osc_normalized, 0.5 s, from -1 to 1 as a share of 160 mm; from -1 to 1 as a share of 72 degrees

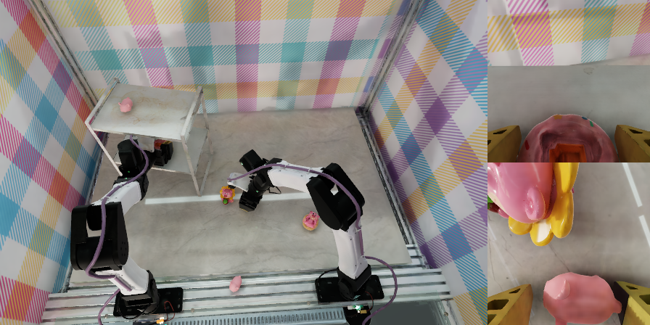R 331 -13 14, 10 33 -94, 93 -36 -3, 59. L 479 287 182, 92 -21 -33, -22 -97 0, 65. Camera -161 28 977, 56 -3 -83, -6 -100 0

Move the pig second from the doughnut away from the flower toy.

[0.001, 0.001, 0.007, 0.001, 0.000, 0.001, 0.43, -0.082, 0.018, 0.013, 0.000, 0.000, 0.000, -0.59]
